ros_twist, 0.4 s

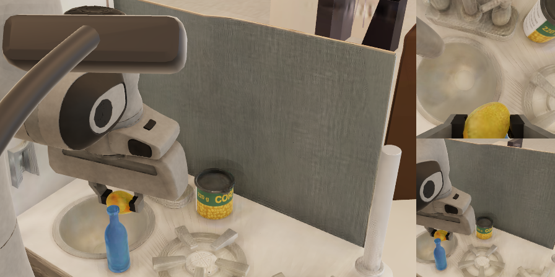R 285 90 84, 5 1 -100, 25 -97 0, 36. Camera -170 -389 590, 69 49 -53, 58 -81 0

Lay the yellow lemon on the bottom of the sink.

twist: {linear: {x: -0.022, y: 0.096, z: -0.059}, angular: {x: -0.01, y: 0.08, z: 0.18}}
gripper: {position: 0.031}
